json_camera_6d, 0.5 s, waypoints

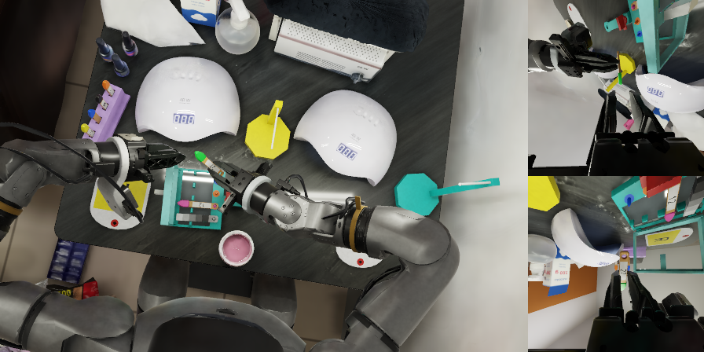R -81 -13 750, -74 -43 52, -58 80 -15, 10. L -140 -34 699, 72 -9 69, -67 -36 65, 18. Camera 859, 11 -13 -99
{"right": {"position": [-0.081, -0.013, 0.750], "rotation": [0.359, 0.410, 0.838, -0.575, 0.805, -0.148], "gripper": 0.010}, "left": {"position": [-0.140, -0.034, 0.699], "rotation": [-0.189, 0.928, 0.320, -0.667, -0.361, 0.652], "gripper": 0.018}}

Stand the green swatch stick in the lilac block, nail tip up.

{"right": {"position": [-0.083, -0.014, 0.745], "rotation": [0.348, 0.403, 0.847, -0.574, 0.805, -0.147], "gripper": 0.006}, "left": {"position": [-0.140, -0.034, 0.699], "rotation": [-0.189, 0.928, 0.321, -0.668, -0.361, 0.651], "gripper": 0.019}}
